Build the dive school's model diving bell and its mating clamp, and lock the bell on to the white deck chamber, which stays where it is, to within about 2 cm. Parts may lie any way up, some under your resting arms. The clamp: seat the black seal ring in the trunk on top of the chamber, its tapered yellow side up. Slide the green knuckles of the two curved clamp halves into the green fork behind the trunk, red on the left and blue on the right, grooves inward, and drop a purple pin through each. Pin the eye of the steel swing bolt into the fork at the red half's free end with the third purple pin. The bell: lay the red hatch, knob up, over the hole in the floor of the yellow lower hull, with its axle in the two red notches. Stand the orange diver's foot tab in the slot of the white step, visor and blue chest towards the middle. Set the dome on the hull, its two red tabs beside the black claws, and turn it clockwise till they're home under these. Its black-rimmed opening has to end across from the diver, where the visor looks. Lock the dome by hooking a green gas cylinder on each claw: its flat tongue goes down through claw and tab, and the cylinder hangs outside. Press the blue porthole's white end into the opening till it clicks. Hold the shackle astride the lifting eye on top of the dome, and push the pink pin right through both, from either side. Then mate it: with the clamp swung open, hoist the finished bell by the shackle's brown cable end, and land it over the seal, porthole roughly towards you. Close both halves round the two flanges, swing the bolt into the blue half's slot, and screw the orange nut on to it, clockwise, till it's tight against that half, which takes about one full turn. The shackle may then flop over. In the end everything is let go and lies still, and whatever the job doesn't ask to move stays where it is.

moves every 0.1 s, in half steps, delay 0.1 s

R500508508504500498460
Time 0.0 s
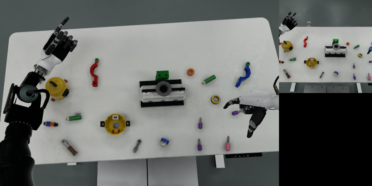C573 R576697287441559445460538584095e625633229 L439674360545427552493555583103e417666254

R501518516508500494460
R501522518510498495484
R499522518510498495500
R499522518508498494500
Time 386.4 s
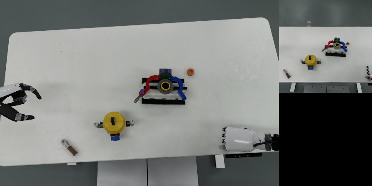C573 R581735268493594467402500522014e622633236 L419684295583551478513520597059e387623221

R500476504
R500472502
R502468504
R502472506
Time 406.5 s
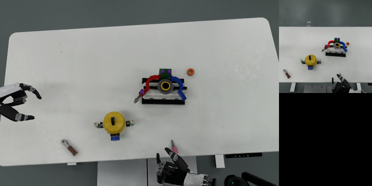C573 R519718264461523589426551455030e605679189 L419684295583551478513520597060e387623221

R525522491471518514500
R523522491473518514500e510486493
R514514495481512511500e516486505
R518516497486510505500
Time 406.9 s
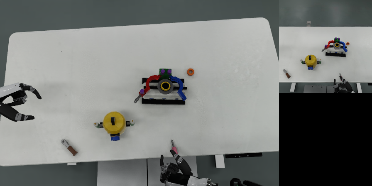C573 R524722262470538588415532457030e606677186 L419684295583551478513520597060e387623221

R516514497486512507500
R516516495484512507500
R512510495488508507500e514490505
R510510495488508505500e515488509
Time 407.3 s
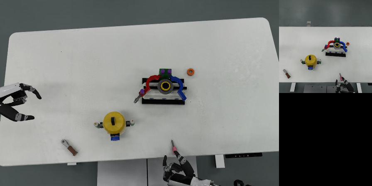C573 R526724261474545585411522461030e607675185 L419684295583551478513520597060e387623221

R514512499490508501500
R510510497490506503500
R510510497490506505500
R510508497492506506500
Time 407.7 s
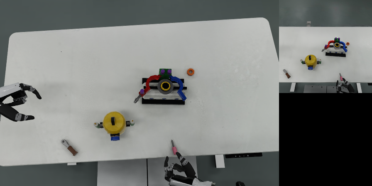C573 R528726261477551583408516464030e609674186 L419684295583551478513520597060e387623221

R508508494492506504500e510492505
R504506496494504502500e511492509
R506506500498502500500
R506504500498504502500
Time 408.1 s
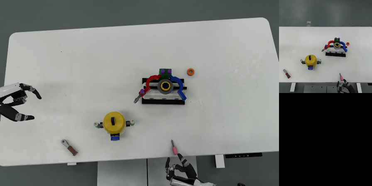C573 R530727260478554581407513466030e610673186 L419684295583551478513520597060e387623221

R506506500494504504500
R506506498494504504500
R504506498496504502500
R504506498496504502500
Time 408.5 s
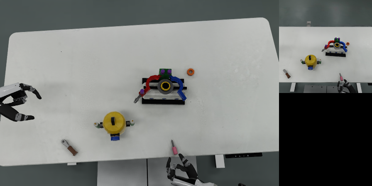C573 R531728260479556580406509468030e610673186 L419684295583551478513520597060e387623221

R506506500494504502500e508496506
R506506498494504504500e508496508
R508506500496504502500
R506506500496504502500
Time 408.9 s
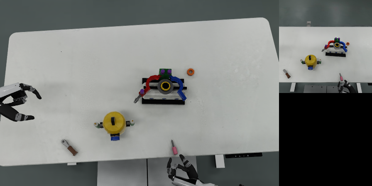C573 R532729260480559578404506471030e610672186 L419684295583551478513520597060e387623221

R506506498496504502500
R504504498
hold
hold
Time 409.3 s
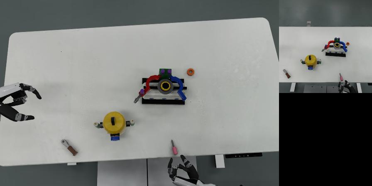C573 R532729259480560577404505472030e610672186 L419684295583551478513520597060e387623221

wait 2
R500506506498502502500
R502512508496504502500
R499512510496504502500
R500512508
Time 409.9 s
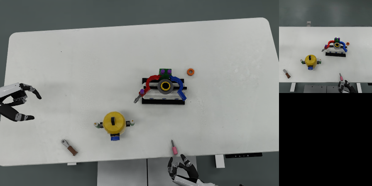C573 R532731260481561577403503474030e610673186 L419684295583551478513520597060e387623221

R500510508498502500500
R500508508498502502500
R498508506
R498508506498502502500
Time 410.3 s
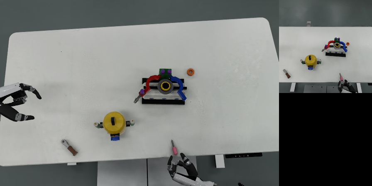C573 R533733262483563576403502476030e609675187 L419684295583551478513520597060e387623221

R498506506e505502514
R500506504498500500500e507500514
R504504508
R502506506
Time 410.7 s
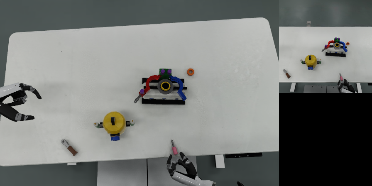C573 R533734263483564575403501477030e609675188 L419684295583551478513520597060e387623221

R500506506498500500500
R498504506
R498504506
R498506506
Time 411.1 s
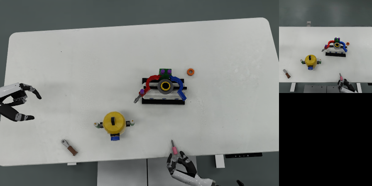C573 R533735264483564575403500477030e608676189 L419684295583551478513520597060e387623221

R498506506
R498504504
R498504504500500502500
R498504504
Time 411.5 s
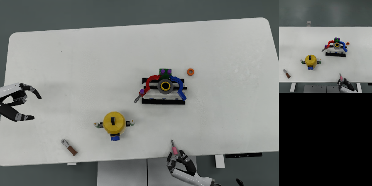C573 R533736265483564575403500478030e608677190 L419684295583551478513520597060e387623221

hold
hold
hold
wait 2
R498500500500500500468
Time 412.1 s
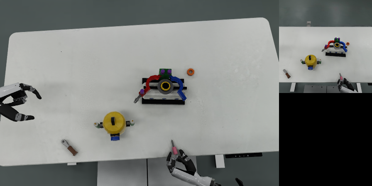C573 R532737265483564575403500478030e608677190 L419684295583551478513520597060e387623221

R500500500500500500468
R500500500500500498491
R500500500500500498491
R500500500500500500491
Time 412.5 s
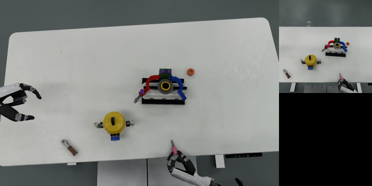C573 R532736265483564575403500477014e608677190 L419684295583551478513520597060e387623221

hold
hold
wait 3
R500488500
R500476500
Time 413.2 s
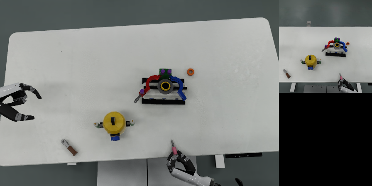C573 R532736265483564575403500478014e608677190 L419684295583551478513520597060e387623221

R502478498
R502480496
R500476496
R498472498
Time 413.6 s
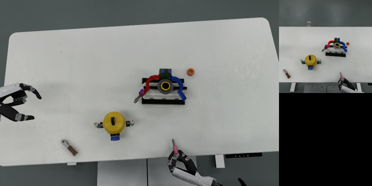C573 R532731265483564575402500478014e609675189 L419684295583551478513520597060e387623221

R500476498
R500486498
R500498496
hold
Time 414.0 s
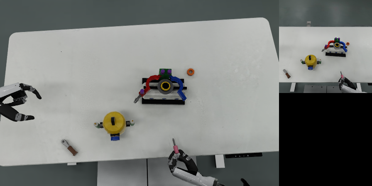C573 R532727265483564575403500478014e611673189 L419684295583551478513520597060e387623221

Re506496506
Re506496506
R502498504
hold
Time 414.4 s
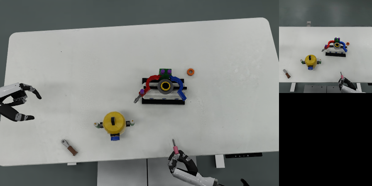C573 R532728265483564575403500478014e611673189 L419684295583551478513520597060e387623221

hold
hold
hold
hold
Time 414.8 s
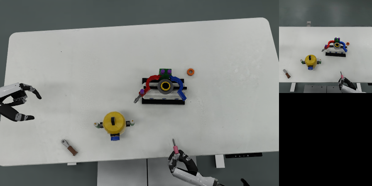C573 R532727265483564575403500477014e611673189 L419684295583551478513520597060e387623221

hold
R494496506513496491490
R485490511525490481490
R479484515529488480490
R479484517531488480490
R479484517531488480490
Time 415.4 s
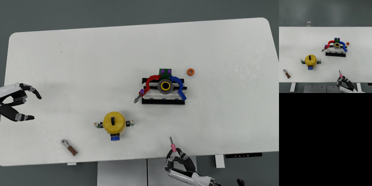C573 R529726267485553584406517472014e611674191 L419684295583551478513520597060e387623221

R481484517531486482490
R481484517531486482490
R481486517531488480490
R481486517531488480490
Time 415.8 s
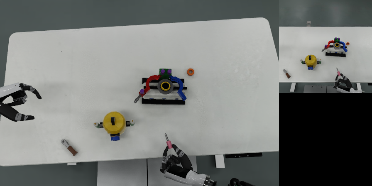C573 R526723270483535592413538469014e610676194 L419684295583551478513520597060e387623221

R479484517531488480490
R481484517531488480490
R479482517531488482490
R479484517531486480490
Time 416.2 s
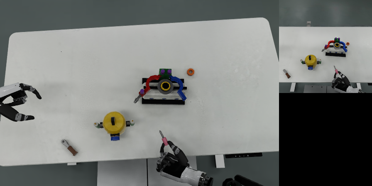C573 R521720273477514596424559473014e610678199 L419684295583551478513520597060e387623221

R481486517529486480490
R481486517531488480490
R481486517531488480490
R481484517531488480490
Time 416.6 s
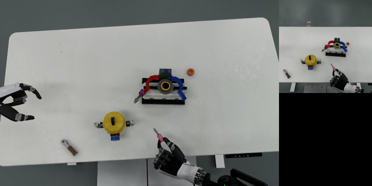C573 R518718275470499595435574480014e609679203 L419684295583551478513520597060e387623221

R481486517531488478490
R481488517529486480490
R481486517529486480490
R481486517531488478490
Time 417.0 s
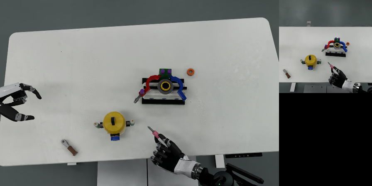C573 R514715278459484590449586492014e609680208 L419684295583551478513520597060e387623221

R481484517531488480490
R479484517531486480490
R481486517531486480490
R481486519531488480490
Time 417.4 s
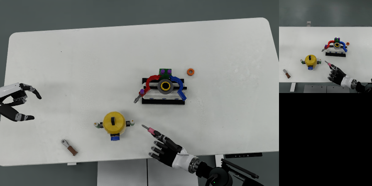C573 R510712281446470579464593511014e608680215 L419684295583551478513520597060e387623221

R481486519531488478490
R481484517531488478490
R481484517531488480490
R481484517531486480490
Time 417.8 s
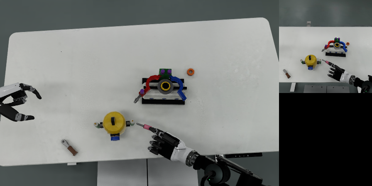C573 R507710284436464568476593527014e608680221 L419684295583551478513520597060e387623221

R481486519531486480490
R481486519531488480490
R481486517529488480490
R487488511519492487490
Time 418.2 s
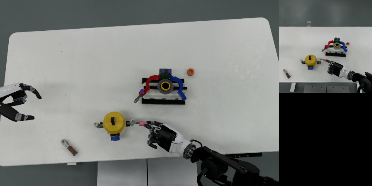C573 R502707287423461551487587547014e606678229 L419684295583551478513520597060e387623221

R489490511517492489490
R487494509521492485490
R487490513521492485490
R485490509517494489490
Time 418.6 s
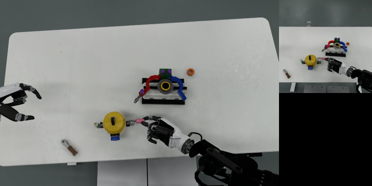C573 R500706289417463541492581558014e606676234 L419684295583551478513520597060e387623221

R487492509515494491490
R488494507512494493490
R490494507512496493490
R490496505510496493490
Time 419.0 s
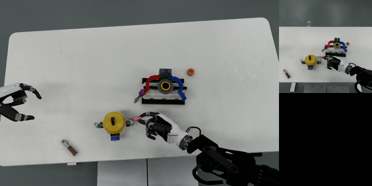C573 R498704290413464534494576565014e604675237 L419684295583551478513520597061e387623221

R492498504506496494490
R492498502
R492500502
R492500500502500498490
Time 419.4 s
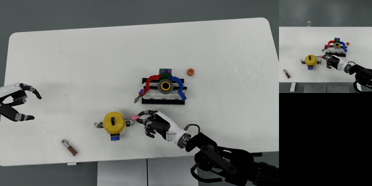C573 R497704291412465532495574567014e604675239 L419684295583551478513520597061e387623221

R492502500
R492500500
R492498502
R492500502502498498490
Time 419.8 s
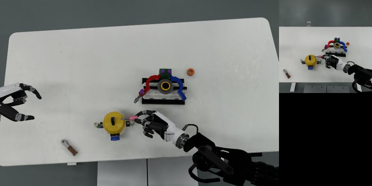C573 R495704291412465532496573568014e602675240 L419684295583551478513520597061e387623221

R492500500
R492500500e492512494
R492500500e492512492
R492504498500500500490
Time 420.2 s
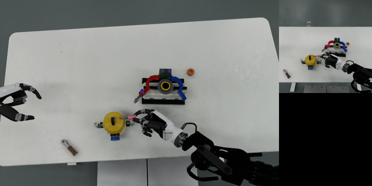C573 R494703291411466530496572569014e601676240 L419684295583551478513520597061e387623221

R492504500
R494502500
hold
hold
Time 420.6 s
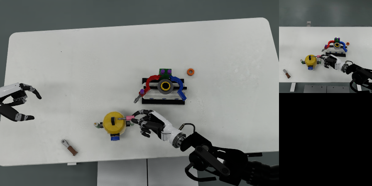C573 R493704291411466530496572569014e600677240 L419684295583551478513520597061e387623221

hold
hold
L509524485509510511469
L520548469517522519469
L516536473509514513488
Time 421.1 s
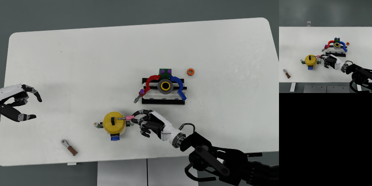C573 R492704291411466530496572569014e600677240 L420687294579557477517516597038e386623220

L514536473507514512500
L516548467515520519500
L514536473509514511500
L514536473509514511500
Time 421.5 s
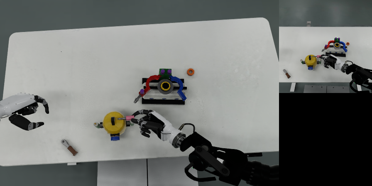C573 R492704291411466530496572569014e600677240 L424695288569567473528510596030e386623218

L518550467515522519500
L514536473507516512500
L514536473507514512500
L518550467515520519500
